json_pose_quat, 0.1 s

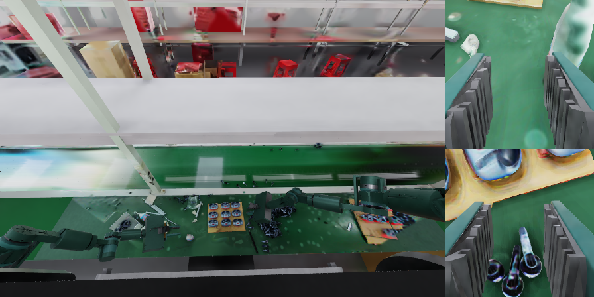R 355 -171 58, 13 48 -87, 96 -27 0, 25. L 254 234 72, 17 -82 -54, -98 -21 1, 25. Base. Camera 60 0 991, 64 -2 -76, -2 -100 1
{"right": {"position": [0.355, -0.171, 0.058], "rotation": [0.155, -0.771, -0.583, -0.203], "gripper": 0.025}, "left": {"position": [0.254, 0.234, 0.072], "rotation": [0.305, 0.684, -0.552, 0.367], "gripper": 0.025}, "base": [0.000, 0.000, 0.000]}

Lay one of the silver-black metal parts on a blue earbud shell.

{"right": {"position": [0.358, -0.175, 0.056], "rotation": [0.153, -0.772, -0.582, -0.207]}, "base": [0.000, 0.000, -0.002]}
